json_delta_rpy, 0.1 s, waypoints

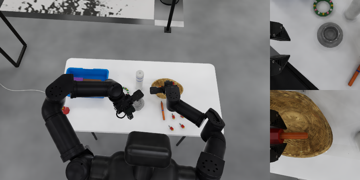R 624 -165 78, 50 -10 -86, 86 16 48, 32. L 346 102 189, 10 2 -100, -74 -67 -9, 33. Camera -26 35 1298, 44 3 -90, 9 -100 1

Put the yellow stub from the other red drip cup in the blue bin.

{"right": {"position": {"x": 0.6, "y": -1.9, "z": -7.8}, "rotation": {"roll": 0.3, "pitch": 0.0, "yaw": 0.5}, "grip": 0.17}, "left": {"position": {"x": -0.1, "y": -0.2, "z": 0.0}, "rotation": {"roll": -0.4, "pitch": -0.1, "yaw": -0.5}, "grip": 0.32}}
